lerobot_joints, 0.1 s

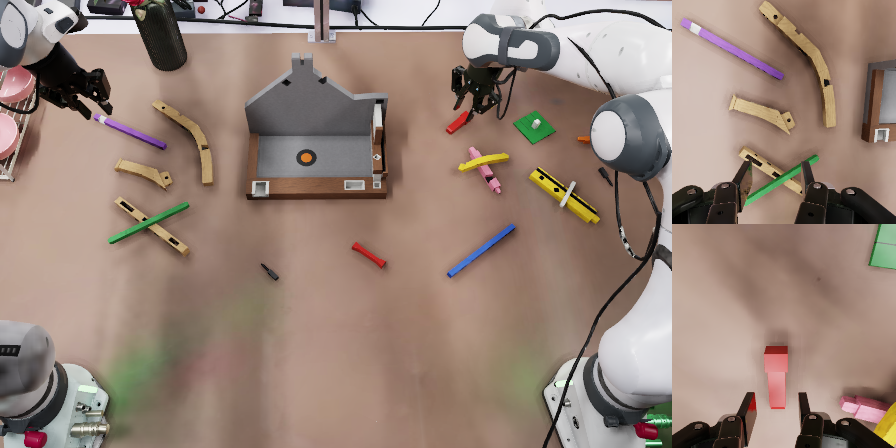R joints 6 45 7 -84 6 123 58, 669 -341 62, -13 15 -98, -76 -65 0, 39. L joints 0 -4 -3 -126 -17 122 5, 516 458 261, 0 -25 -97, 3 -97 25, 44. Camera -188 0 1147, 45 -2 -89, -1 -100 1
{"right_j1.pos": 6.3, "right_j2.pos": 44.5, "right_j3.pos": 7.3, "right_j4.pos": -84.2, "right_j5.pos": 5.8, "right_j6.pos": 123.4, "right_j7.pos": 58.1, "right_grip.pos": 44, "left_j1.pos": 0.4, "left_j2.pos": -3.8, "left_j3.pos": -3.1, "left_j4.pos": -126.1, "left_j5.pos": -16.9, "left_j6.pos": 122.1, "left_j7.pos": 5.5, "left_grip.pos": 50}

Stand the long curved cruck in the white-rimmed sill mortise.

{"right_j1.pos": 6.4, "right_j2.pos": 45.0, "right_j3.pos": 7.2, "right_j4.pos": -83.3, "right_j5.pos": 5.9, "right_j6.pos": 123.0, "right_j7.pos": 58.4, "right_grip.pos": 43, "left_j1.pos": 0.4, "left_j2.pos": -3.8, "left_j3.pos": -3.1, "left_j4.pos": -126.1, "left_j5.pos": -16.9, "left_j6.pos": 122.1, "left_j7.pos": 5.5, "left_grip.pos": 51}
